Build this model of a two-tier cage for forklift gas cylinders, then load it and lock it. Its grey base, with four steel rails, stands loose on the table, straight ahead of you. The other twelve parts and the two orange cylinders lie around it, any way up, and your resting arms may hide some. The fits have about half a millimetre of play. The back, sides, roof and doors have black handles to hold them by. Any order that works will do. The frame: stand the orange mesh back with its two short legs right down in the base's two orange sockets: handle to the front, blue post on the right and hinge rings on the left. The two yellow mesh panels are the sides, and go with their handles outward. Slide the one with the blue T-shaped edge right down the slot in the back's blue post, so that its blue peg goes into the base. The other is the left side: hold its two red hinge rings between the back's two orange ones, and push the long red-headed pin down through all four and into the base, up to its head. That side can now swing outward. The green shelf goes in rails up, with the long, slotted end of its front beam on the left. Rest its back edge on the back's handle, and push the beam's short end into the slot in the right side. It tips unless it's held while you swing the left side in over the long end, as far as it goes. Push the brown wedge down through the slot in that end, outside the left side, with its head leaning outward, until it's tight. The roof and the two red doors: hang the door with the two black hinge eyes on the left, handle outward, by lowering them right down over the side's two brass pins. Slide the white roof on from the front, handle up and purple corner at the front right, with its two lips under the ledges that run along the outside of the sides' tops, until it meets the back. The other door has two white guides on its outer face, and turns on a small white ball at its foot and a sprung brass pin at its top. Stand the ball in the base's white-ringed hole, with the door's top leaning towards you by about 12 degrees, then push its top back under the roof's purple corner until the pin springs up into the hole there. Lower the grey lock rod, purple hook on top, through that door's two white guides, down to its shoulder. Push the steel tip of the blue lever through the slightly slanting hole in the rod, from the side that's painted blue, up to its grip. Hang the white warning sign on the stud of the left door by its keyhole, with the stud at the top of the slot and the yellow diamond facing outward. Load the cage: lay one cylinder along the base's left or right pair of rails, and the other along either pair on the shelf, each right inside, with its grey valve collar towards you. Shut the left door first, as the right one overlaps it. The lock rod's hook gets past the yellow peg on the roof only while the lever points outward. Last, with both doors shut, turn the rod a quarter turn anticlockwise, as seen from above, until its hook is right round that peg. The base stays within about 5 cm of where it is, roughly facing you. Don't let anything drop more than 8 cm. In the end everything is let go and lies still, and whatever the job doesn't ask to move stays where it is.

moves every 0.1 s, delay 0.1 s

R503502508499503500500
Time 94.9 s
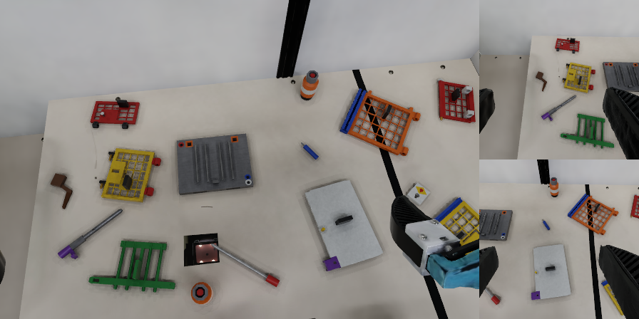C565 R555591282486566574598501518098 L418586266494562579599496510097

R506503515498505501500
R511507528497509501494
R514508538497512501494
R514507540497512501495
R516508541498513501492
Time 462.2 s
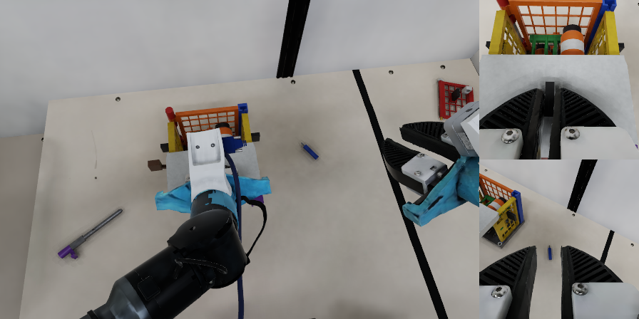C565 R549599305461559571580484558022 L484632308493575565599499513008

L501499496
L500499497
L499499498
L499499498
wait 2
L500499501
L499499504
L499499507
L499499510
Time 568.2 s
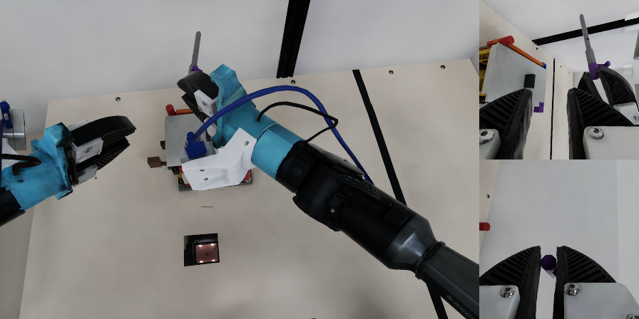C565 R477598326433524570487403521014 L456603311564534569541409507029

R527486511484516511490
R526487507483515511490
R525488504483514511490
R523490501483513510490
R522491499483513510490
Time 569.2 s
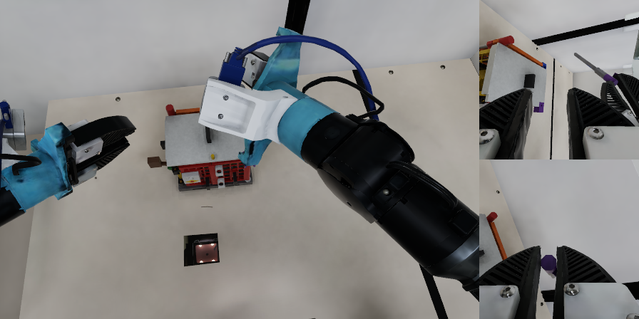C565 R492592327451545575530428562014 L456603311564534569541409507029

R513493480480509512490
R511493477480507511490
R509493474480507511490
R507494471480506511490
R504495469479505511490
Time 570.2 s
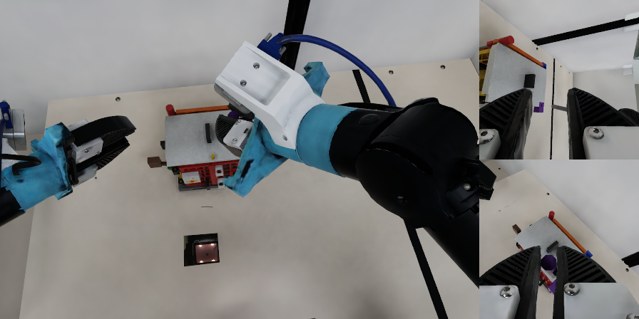C565 R491592310446566553558484580014 L456603311564534569541409507029

R486522496490502502490
R489518501493502501490
R492515504495501501490
R494513506496501501490
R495511505
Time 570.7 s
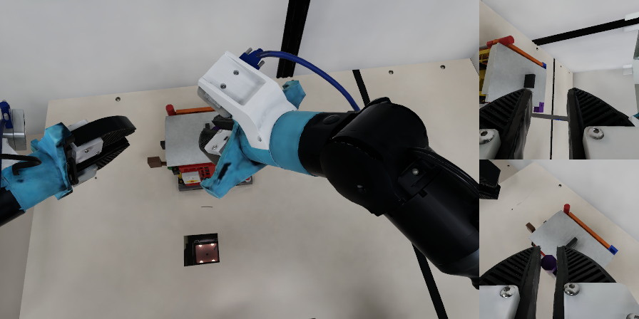C565 R486600309445570546561496579014 L456603311564534569541409507029

R497511506498501500490
R499508505
R500507506
R501507508
R501506509
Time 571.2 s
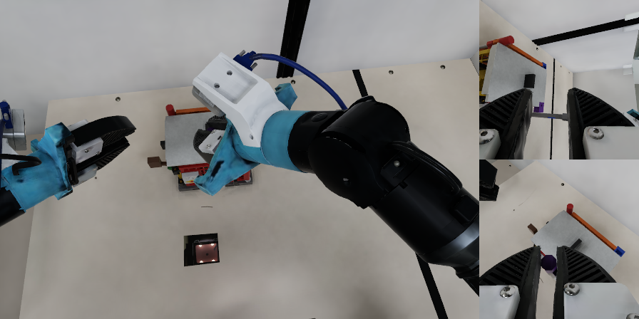C565 R484602310445570545562499578014 L456603311564534569541409507029

R501504507
R501502504
R501501503
R501500503
R501500502
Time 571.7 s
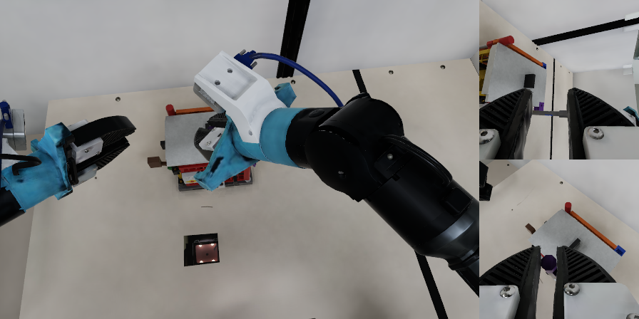C565 R484603311445571544563500578014 L456603311564534569541409507029

R500500502
hold
hold
hold
hold
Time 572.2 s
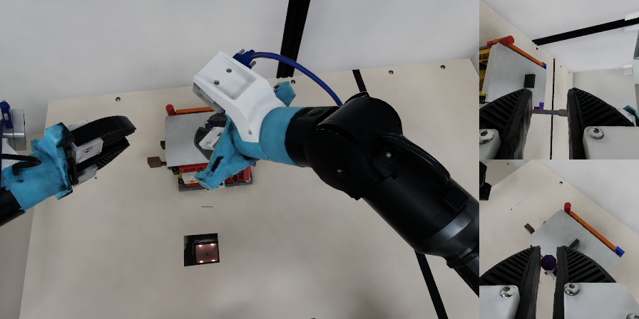C565 R484604312445571544562499578014 L456603311564534569541409507029

L496501497502500503500
L493502494503501506500
L486506488505502512500
L481509483507503516500
L476512478508503520500
L475514475509504522500
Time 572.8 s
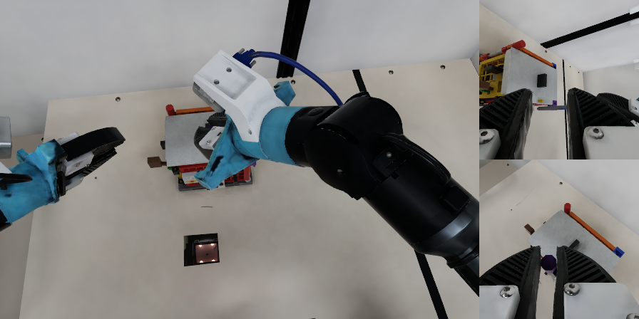C565 R484603312445571545562499578014 L451604307560538570553415500029

L475516473509504523496
L476517472508505524500
L477519472506505524495
L477520471505505524500
L479521471504506523500
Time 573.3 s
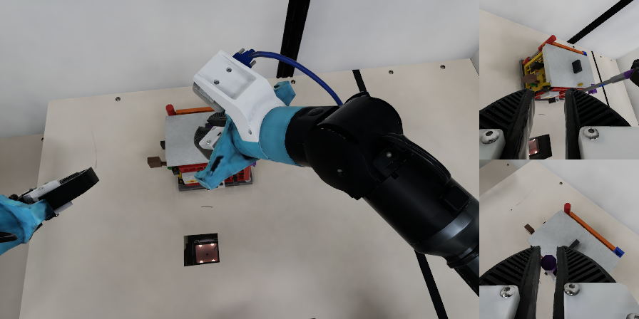C565 R484603312445571545562499578014 L440610295550548572577437488024

L481521473503506521500
L486517479502505516500
L489514483501503513500
L491512486501503511500
L492510488501502510500
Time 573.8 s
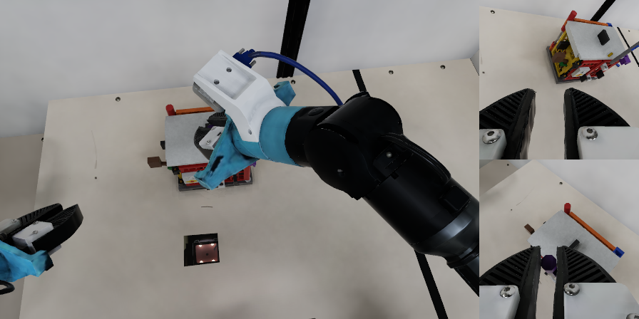C565 R484603312445571545562499578014 L434617285542557571589459480024

L494509489500502508500
L495507491500502506500
L496506494500501504500
L496506495500501504500
L496506495500501504500
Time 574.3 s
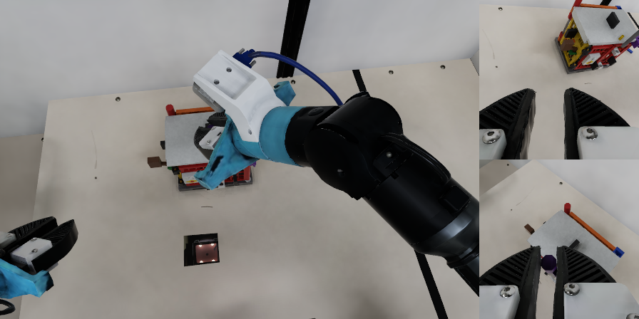C565 R484603312445571545562499578014 L432620281538561570592469477024

L496506494500501505500
L497505494500501504500
L498504497
L499502499
hold
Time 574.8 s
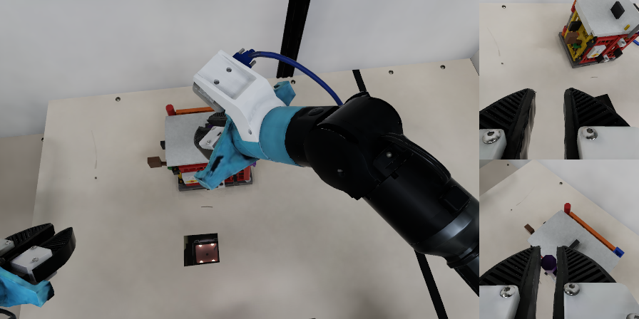C565 R484603312445571545562499578014 L430621279535562570593474476024

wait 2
R501502500
R501505500
R501508500500499500490
R501511500
R501509499
R500506499
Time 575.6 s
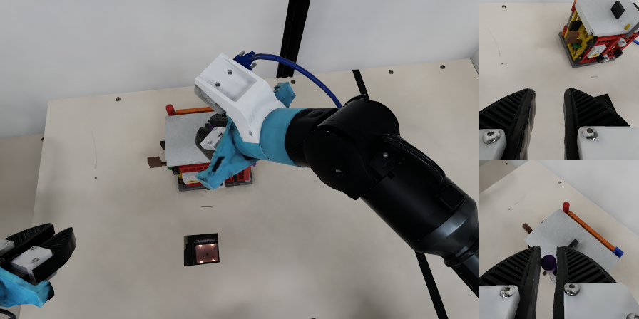C565 R484605313445571545562498579014 L430621279535562570594474476024

R500505498
R500505498
R500505498
R500505498
R500506498
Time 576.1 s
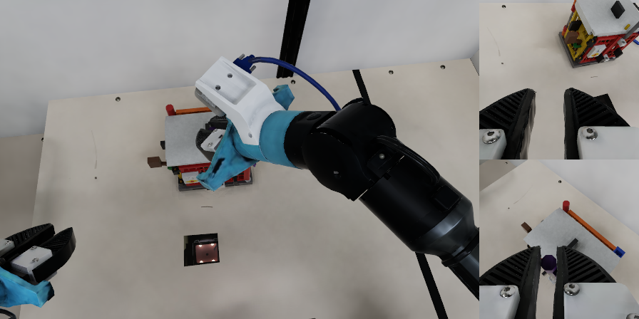C565 R484607313445570545562498579014 L430621279535562570594474476024

R501507497
R501507497
R501506498
R500505498
R500503498
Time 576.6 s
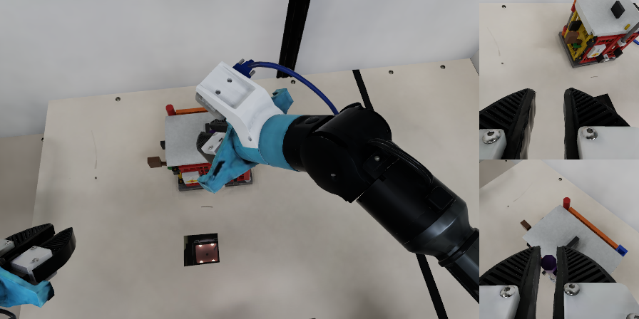C565 R484609313445571545562498579014 L430621279535562570594474476024

R501502498
R501501498
R501501498
R501501498
hold
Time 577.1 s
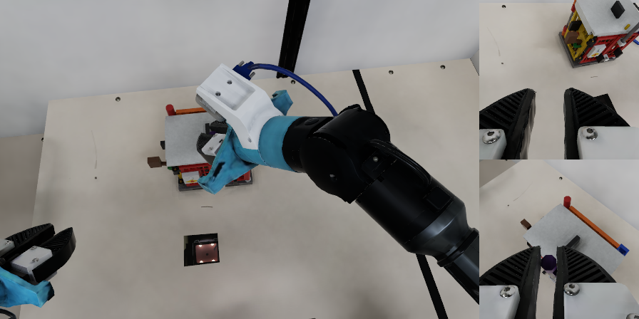C565 R484610313445571544561498579014 L430621279535562570594474476024

hold
R500498499
R500498499
hold
hold
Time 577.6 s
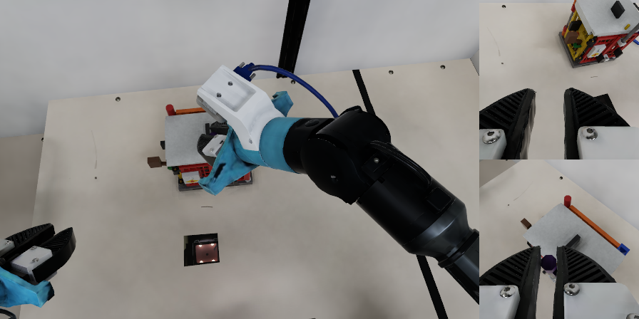C565 R485610312445571544561498579014 L430621279535562570594474476024

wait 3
R500503500
R500507500
R500513500
R500517501
R499520501
R499521502
R499521502
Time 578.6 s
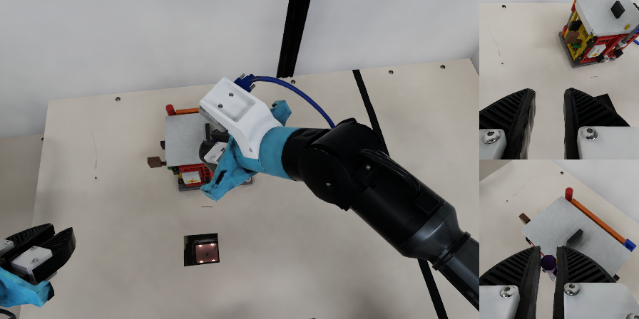C565 R485616312445571544561499579014 L430621279535562570594474476024

R499521502
R499522502
R499522502499501500490
R499522503
R499522503
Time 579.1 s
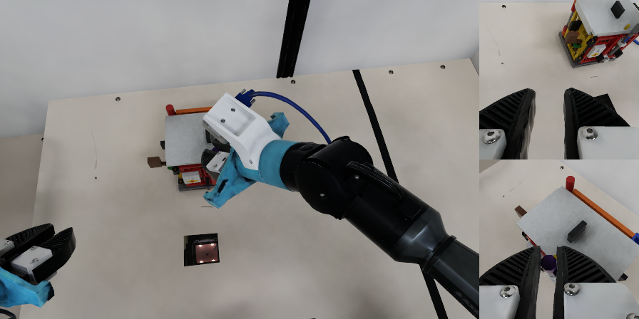C565 R485622312444570545562499579014 L430621279535562570594474476024

R499520502
R499518501
R500516501
R500516501
R500517500
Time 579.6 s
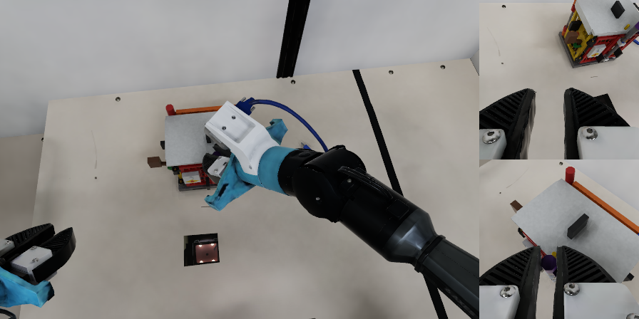C565 R485626313444569545562498579014 L430621279535562570594474476024

R500517500497501498490
R501518499496501498490
R501517499496501498490
R501517499496500498490
R501517499496500498490
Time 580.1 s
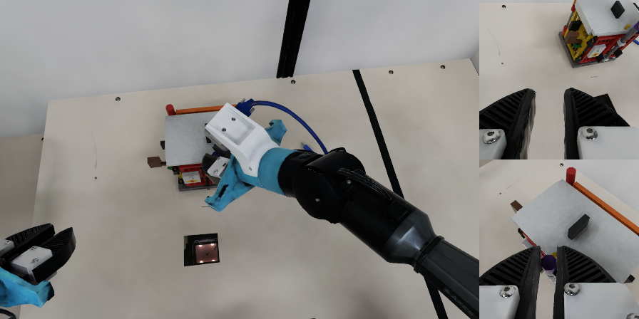C565 R484627313443569545561498579014 L430621279535562570594474476024

R501517499496501498490
R501517499496501497490
R501517499496501497490
R501516498496501498490
R501511498498500498490
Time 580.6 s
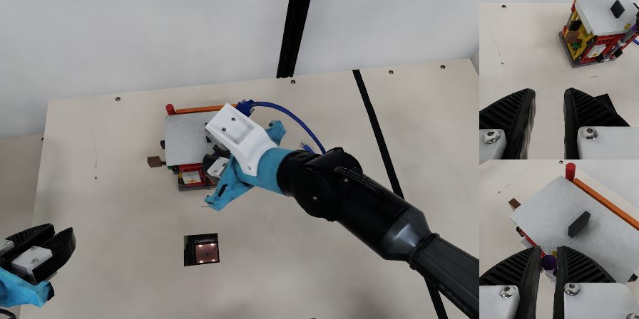C565 R484630313445571544562500578014 L430621279535562570594474476024

R501502498
R501502497
R501502497
R501502498
R501502498
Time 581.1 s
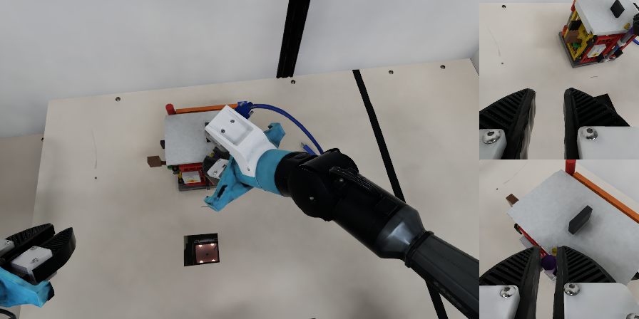C565 R484630313445570544562500578014 L430621279535562570594474476024

R501502498
R501502498
R501502498
R501502498
R501502498
R501502499
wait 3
R500500499
R499499499501501501490
R499498500
R499497502502502502490
R499497502502502502490
R499497502
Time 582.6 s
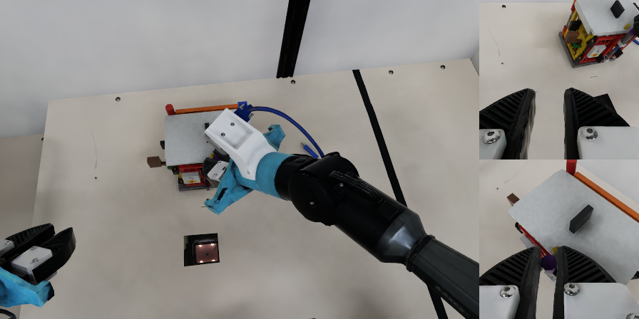C565 R484630312445570545562499578014 L430621279535562570594474476024

R499497502501501501514
R499497502501501501512
R499497502501501501510
R498494504
R498494504
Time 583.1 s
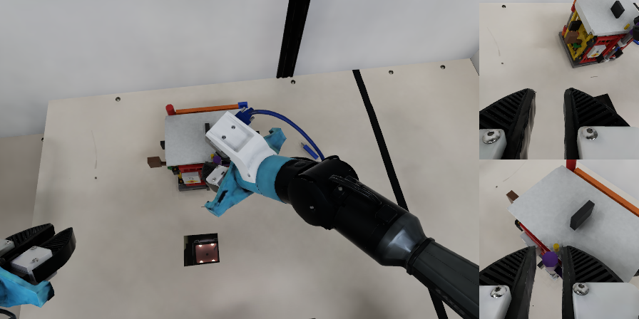C565 R485631312445570545563499578023 L430621279535562570594474476024

R498494504
R498495504
R498495504
R498495503
R498494503
R498495502
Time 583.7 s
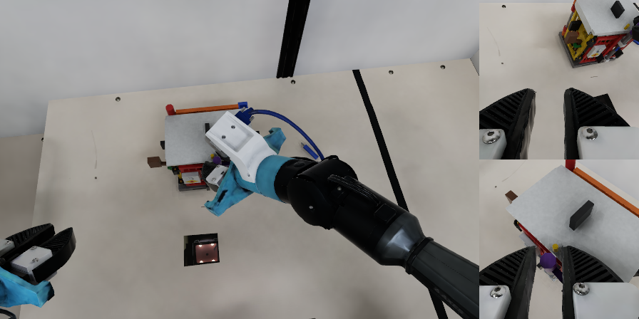C565 R485632312445570546563499577023 L430621279535562570594474476024

R499495502
R499496501
R499496501
R499497501
R499498500
